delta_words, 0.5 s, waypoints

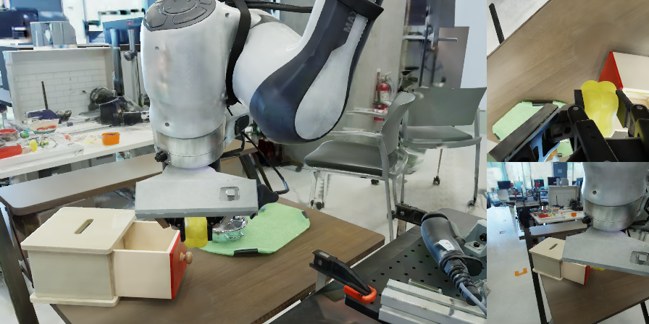R -70 296 582, -3 91 42, -100 1 -9, 36. Camera 448, 0 30 95, 100 0 0

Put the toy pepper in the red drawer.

R left 26 up 11 away 41 tipnear 9 ccw 32 tipright 9 close 36
